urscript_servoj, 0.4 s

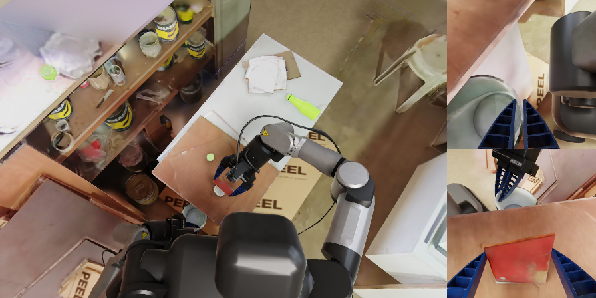R joints -80 -40 79 -76 48 -69 -12, 282 45 86, -51 55 -66, 66 74 10, 77. L joints 40 38 -1 -136 -110 -64 -4, 123 142 -20, 16 -66 -73, -99 -10 -13, 8. Camera 75 38 1185, 30 2 -95, 8 -100 1
servoj([-1.3998, -0.6920, 1.3809, -1.3226, 0.8330, -1.2048, -0.2181]) # right
rq_move(63) # right
servoj([0.6957, 0.6686, -0.0260, -2.3767, -1.9247, -1.1092, -0.0721]) # left
rq_move(234) # left

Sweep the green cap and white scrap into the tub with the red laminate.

servoj([-1.3790, -0.6399, 1.3972, -1.4636, 0.8469, -1.0646, -0.1108]) # right
rq_move(105) # right
rq_move(255) # left
